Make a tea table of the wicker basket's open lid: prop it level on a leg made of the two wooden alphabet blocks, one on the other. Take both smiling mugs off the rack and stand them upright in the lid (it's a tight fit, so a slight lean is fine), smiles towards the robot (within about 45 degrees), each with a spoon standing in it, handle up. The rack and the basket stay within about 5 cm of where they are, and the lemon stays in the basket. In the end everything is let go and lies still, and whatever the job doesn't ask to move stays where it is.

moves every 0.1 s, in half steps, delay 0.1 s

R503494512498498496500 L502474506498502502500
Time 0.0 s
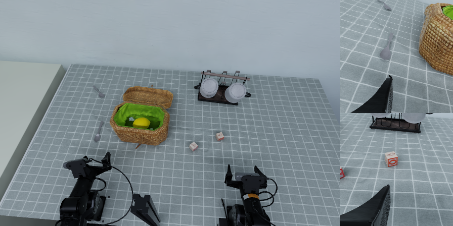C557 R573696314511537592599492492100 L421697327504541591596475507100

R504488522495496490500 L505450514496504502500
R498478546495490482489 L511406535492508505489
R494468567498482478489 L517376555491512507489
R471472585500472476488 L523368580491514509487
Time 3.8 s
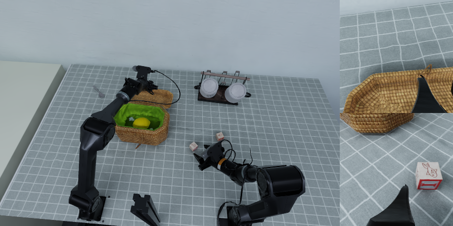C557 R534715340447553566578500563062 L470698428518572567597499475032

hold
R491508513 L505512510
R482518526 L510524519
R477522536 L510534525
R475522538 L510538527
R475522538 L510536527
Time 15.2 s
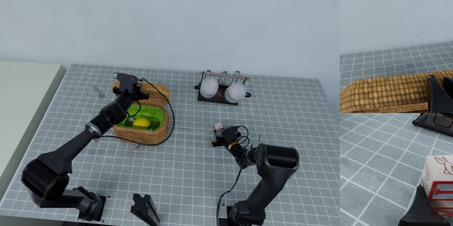C557 R559716370474545585593489534032 L466654389522541588597500476010

R466498571500500478490
R463502567498502480490
R459502566497502484490
R457500566495502486490
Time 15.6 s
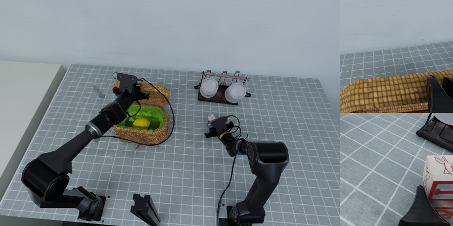C557 R553715382479547586591477535032 L466654389522541588597500476010

R453498564495502488490
R451498562495502492490
R447498561494504497490
R443498559492504499490
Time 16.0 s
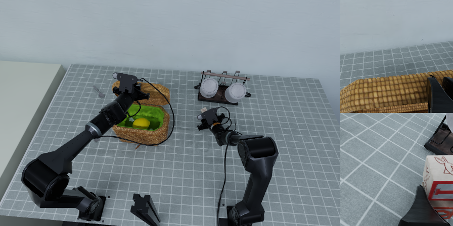C557 R545715392482550585589472535032 L466654389522541588597500476010

R439498557492502501490
R437498557492502505490
R433496558493500507490
R431494560493500511490
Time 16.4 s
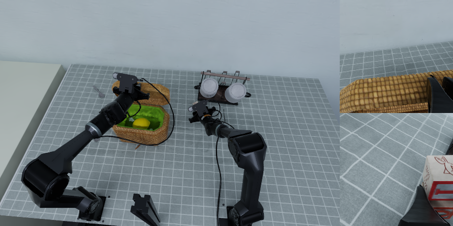C557 R535716402483553583590473535032 L466654389522541588597500476010

R427494562493500513490
R423492565493498515490
R417492567491496517490
R413490569492492519490
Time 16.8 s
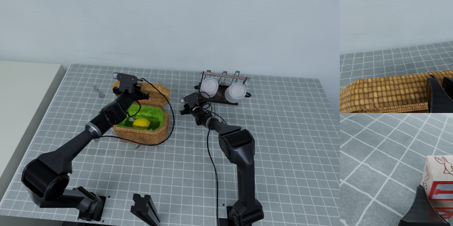C557 R524716413480554582592481535032 L466654389522541588597500476010

R401488566494486519490
R391488563496482518490
R382488552500474518490
R377486542502468520490
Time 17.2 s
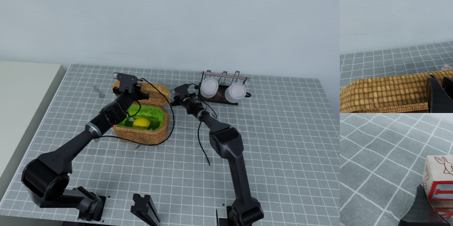C557 R508716426469554579591491541032 L466654389522541588597500476010

R378486530508464519490
R382484524510464521490
R417492511509474515490
R450500500505484510490
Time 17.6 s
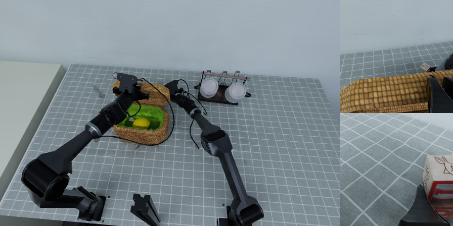C557 R490717432451546574583499556032 L466654389522541588597500476010

R478502498502492504490
R488498499502494504490
R490492497
R492492497
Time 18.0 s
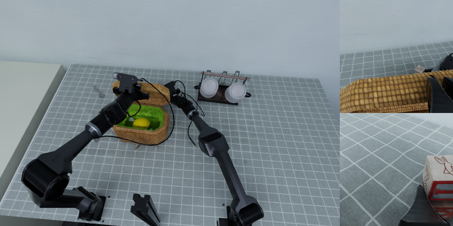C557 R486719433447544573581500559032 L466654389522541588597500476010

R494492497
R496492498
R496492498
R494492497
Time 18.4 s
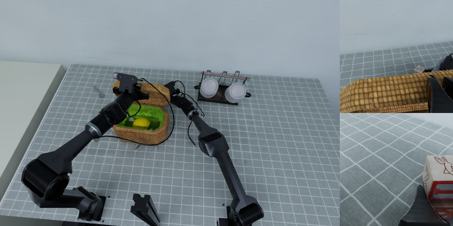C557 R486719433447543573581500559032 L466654389522541588597500476010

R494492497
R496492498
R496492496
R496492496
R496492496
R496492496
R496492496
R496496496
R496500496
R496500498498498500540
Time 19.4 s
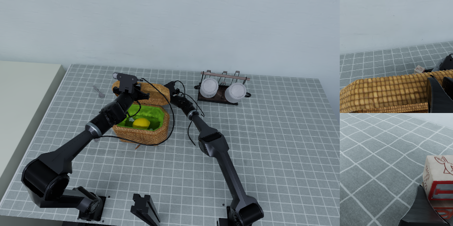C557 R486719433446543573580500559032 L466654389522541588597500476010

R496500496498498500540
R496498496498498500540
R496494496500498500540
R496492496500498502527
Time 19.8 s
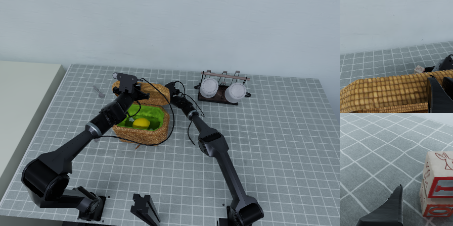C557 R486720433447544573581500559080 L466654389522541588597500476010

R496490496500498502512
R496486498
R496484500
R496482500
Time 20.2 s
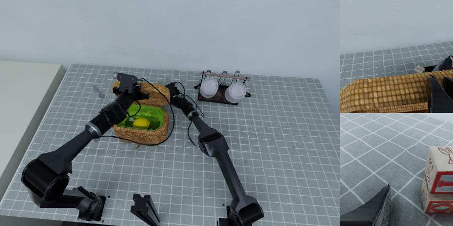C557 R486721432446544572580500560099 L466654389522541588597500476010

R496482500
R515484487492502495500
R532484471481504488500
R551482460473508484500
R560478453473512484500
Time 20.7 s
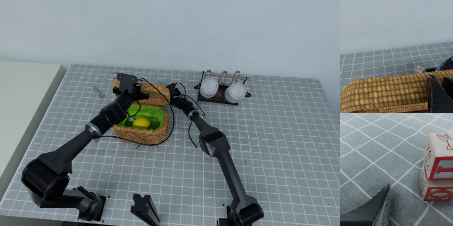C557 R489723429450552569581501558099 L466654389522541588597500476010

R584478451475518488500
R606482451477524492500
R609456437478530500500
R604426427478534506500
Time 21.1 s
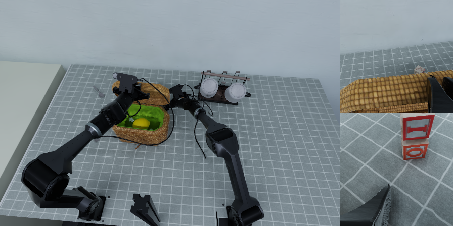C557 R502722419461566564587503550099 L466654389522541588597500476010

R586392423481540512500 L503496518498500500490
R574374422481544514500 L505492534496500500490
R570376428481550512500 L511488565492500503490
R573386436481556510500 L513488589490500503490
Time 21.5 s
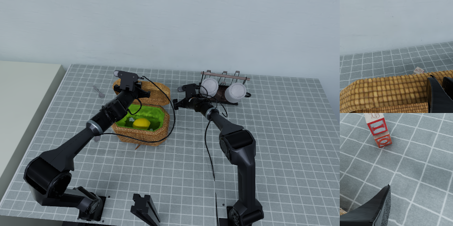C557 R517707407472572564595512528099 L467653392523542588597500475010

R576400453487562507500 L515496603488500503490
R578412467490568505500 L515506605486500503490
R579426487496572502500 L515518603488500503490
R581432503502574500500 L514526601488500503490
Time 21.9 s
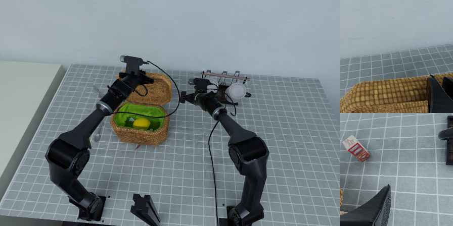C557 R529692401492576564598517493099 L470654409522549584597500475010

R580436519510576499500 L514538595490500503490
R579444530516576499500 L512546591490500503490
R565462533516562497500 L511558583490502505490
R553474532516550495500 L511568579490502505490
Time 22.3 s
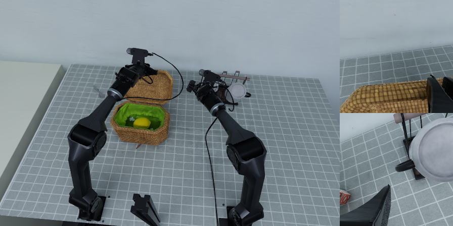C557 R541683405518573566588518456099 L472662425521555581597499476010

R534482519510530495500 L508578568492502505490
R519486506506516496500 L505586560494502504490
R510488499502508498500 L502594546494500504490
R506488498 L501602538492500505490
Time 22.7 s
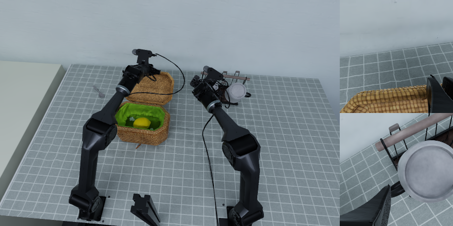C557 R545681408529569566581520444099 L475676436521559578597499475010

R506488498 L498590526492500505490
R506490496 L497576516492500505490
R506492496 L497556508492502505490
R506492496 L498544504494502504490
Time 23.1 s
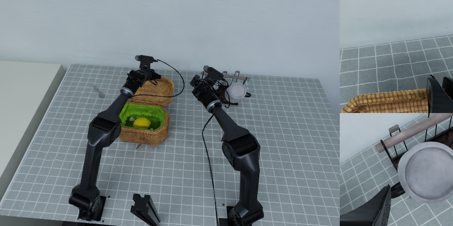C557 R545681408529569566580520444099 L475688440520562576597498476010

R506492496 L496530502496502504490
R506492496 L496522502
R506492496 L496516502
R506492496 L496516502
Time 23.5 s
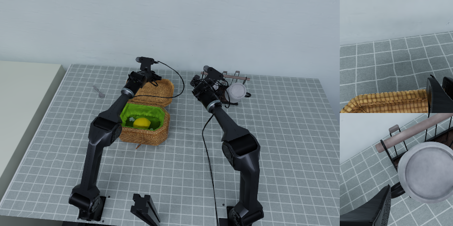C557 R545681408529569566580520444099 L475691440520563575597498476010

R506492496 L496516502
R504492496 L496514500
R506492496 L496514500
R506492496 L496512502
R506492496 L496514500
R506492496 L496512500
R506492496 L496514500
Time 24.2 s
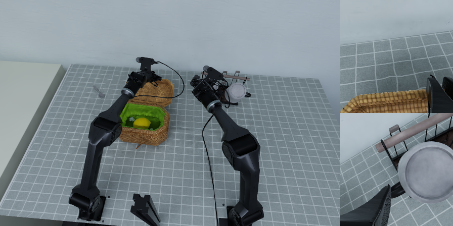C557 R545681408529569566580520444099 L475691440520563575597498476010

R506492498 L496514500
R504492498 L496514500
R502492500 L496514500
R500492500 L496514502
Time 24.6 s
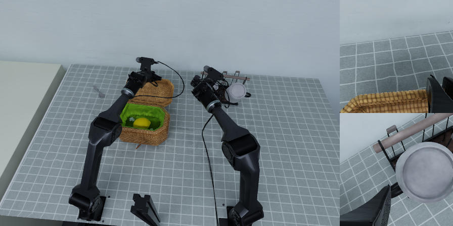C557 R546681408531569565580519443099 L475692440520563575597498476010

R500492500 L496512500
R500494500 L496510500
R502496500 L496508500
R502494500 L496508500
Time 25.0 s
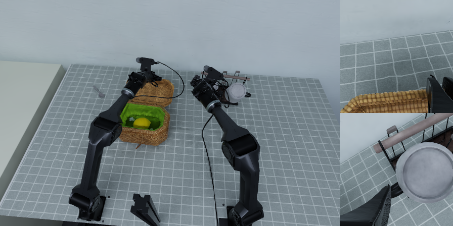C557 R546681408531569566580519443099 L475692440520563575597498476010

R500496500 L496508500
R502496500 L496508500
R502496500 L496508500
R502496500 L496508500
R500496500 L496506500
R500496500 L496506500
R502496500 L496504500
R500496500 L496504500
R502496500 L496504500
R500496500 L496504500
R500496500 L496504500
R500496500 L496504500
R500496500 L496504500
R500496500 L496502500
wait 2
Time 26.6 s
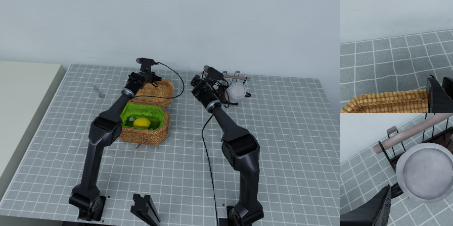C557 R546681408531569566580519443099 L475693440520564574597498475010

R507508509504500500500 L498500500500500504525
R514520519508500499500 L498500500500500504525
R516530529508498501500 L498500500500498500518
R517540535506498501500 L502500498498496496500
R519544537 L504502498498496494500
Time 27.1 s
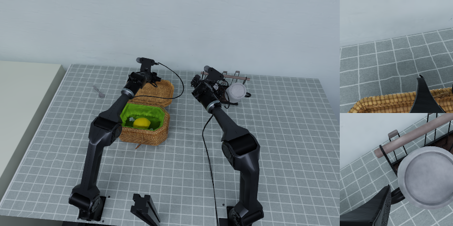C557 R547682410531566568580521443099 L474693440519564575596502473034

R517544537 L504502498498496494500
R515538539 L504500498498496494500
R515532541 L504500498497496492500
R510520529 L506500498497496492500
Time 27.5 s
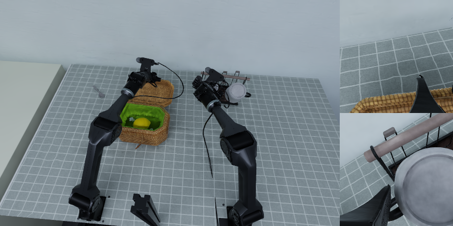C557 R550689416531566568579521443099 L474693440519564575596503473034

R505512518 L506500498497494492500
R501504508 L508500495497494492500
R499502506 L508500495497494492500
R499504506 L508500495497496492500
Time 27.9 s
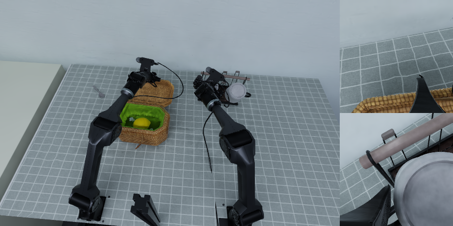C557 R551691418532566568579521443099 L474693440519564575596504473034

R499502506 L508502495497496492500
R499502506 L510502495497494492500
R499502506 L508500497497494490500
R499504506 L510498497497494490500
R500504506 L510498497497496492500
R500504504 L510498497497496492500
R498504504 L510498497497494492500
R500506504 L508498497497494490500
R500504504500496500460 L502478480498496494500
R500504504500496500460 L495460462498498496500
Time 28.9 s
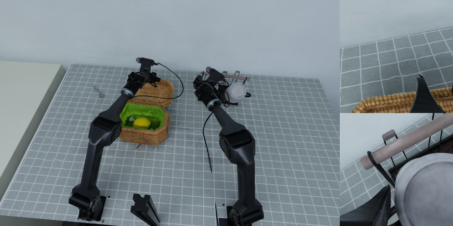C557 R551690418531566568579522443094 L473693440519564575596504473034

R500506504500496500460 L486430427494500499500
R500506504500496500460 L478402404492502501500
R500496504500496500460 L476394384486502499506
R500488504 L475400372480502498506
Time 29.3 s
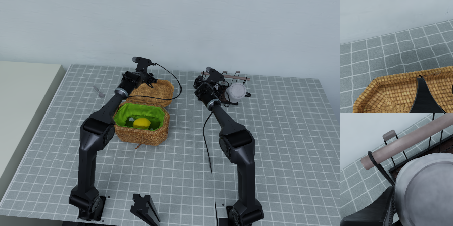C557 R551690418531566568579522443090 L469683429518567572595507470035

R500488504 L477412365475502494506
R500490504 L476418361475504494500
R500490504 L482434383479504492500
R500490504 L486448405481502492500
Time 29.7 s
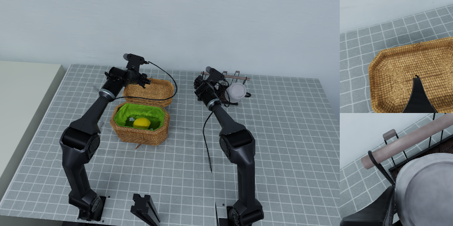C557 R551690418531566568580521443090 L464666409519573565594505466042

R502490504 L495474442487498491500
R502490504 L501494466489496493500
R502490504 L504502482491496493500
R500490504 L507504487493496493500
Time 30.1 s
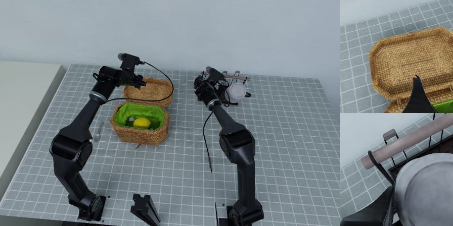C557 R551690418531566568580521443090 L462661401521576562593504464042

R500490504 L507502487493494493500
R500490504 L507500489495494492500
R502490504 L507500489495494492500
R502490504 L507500489495494492500
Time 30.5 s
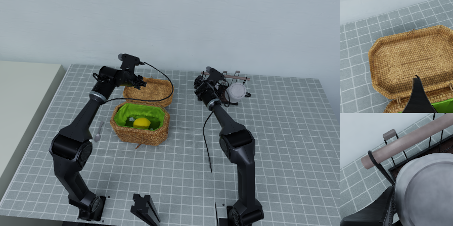C557 R551690418531566568580521443090 L462661401521576561593503463042

R500490504 L507498489495494492500
R500490504 L507498489495494492500
R500490504 L507498489495494492500
R500490504 L507498489495494492500
R500490504 L507498489495494492500
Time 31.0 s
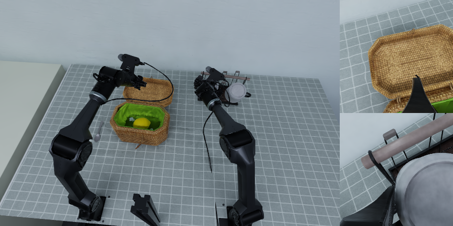C557 R551690418531567568580521443090 L462661401521576561593503464042

R500490504 L505498492496496494500
R500492502 L503498494498496496500
R500492502 L504498496
R500492502 L504498498
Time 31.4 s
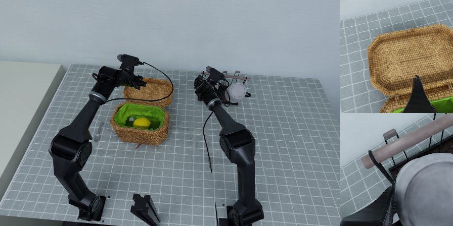C557 R551690418531567568580521444090 L462661400521577560594501466042

R500492502 L504500498
R500492502 L504500498
R500492502 L504500500
R500492502 L504498500
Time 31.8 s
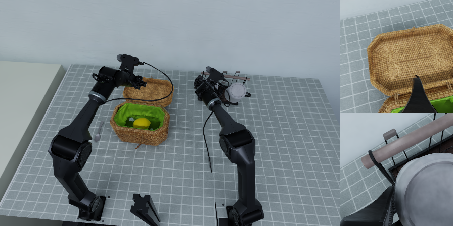C557 R551690418531567568580521444090 L462661400521577560594500466042

R498492502 L504498500
R500494502 L506498500
R500494502 L506498500
R500494502 L504498500
R500494502 L504498500
R500494502
R498480498 L502498498495498488500
R498464494502500500490 L502496498492494479500
R497436486500502498490 L502494496485490463500
R496412478 L500492494480486450500
R496398470 L503490492475484442500
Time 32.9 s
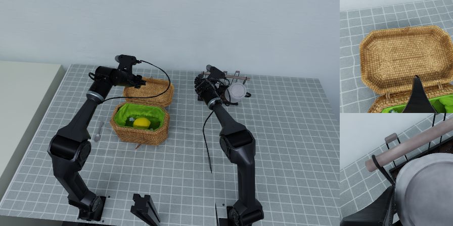C557 R551686418531567567580520443090 L462661399529577557594486470042

R493394468 L511492491473484440500
R483402463499498512490 L519496488471486438500
R473404460498496526490 L525500488469488438500
R461418461500496546490 L529502490467490439500
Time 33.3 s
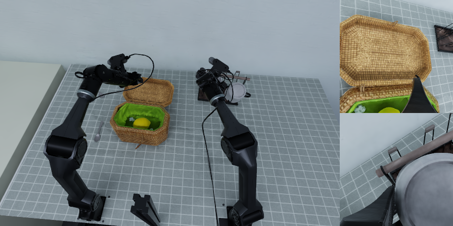C557 R550672413530569566578521442090 L464660398549571550586452484042

R454442460497498558490 L533504489467490439500
R455474462491500565490 L539512491465492439500
R455492464487502565490 L543516490463494439500
R453498466486502567490 L549518492461496441500
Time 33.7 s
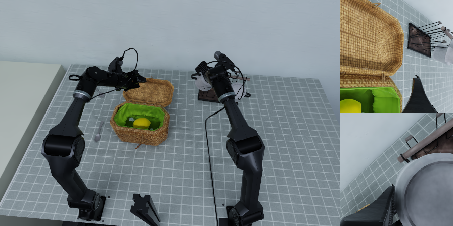C557 R543663407507576565569543442090 L469659396569559542565424500042

R449498464486504567490 L553518492459496441500
R447496464484506570490 L557518489457498443500
R447492468484506570490 L561518489457498443500
R445486470484508570490 L555516489464500451500
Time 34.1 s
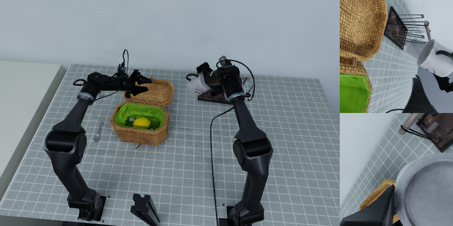C557 R537664401482580557549557434090 L477662395584543534538410520042

R448484472484508570490 L547514492471500460500
R446484472482510570490 L532508493482502475500
R446482472480510570490 L520504494491502489500
R448482472476512568490 L512504495496504494500
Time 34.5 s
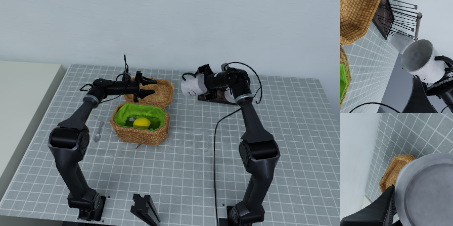C557 R530663396457576549524562426090 L483663394590531531520408534042

R450480472474512568490 L510506495496504496500
R450480472472514569490 L508506497
R451480472472514569490 L508506497
R451480472469516567490 L508506497
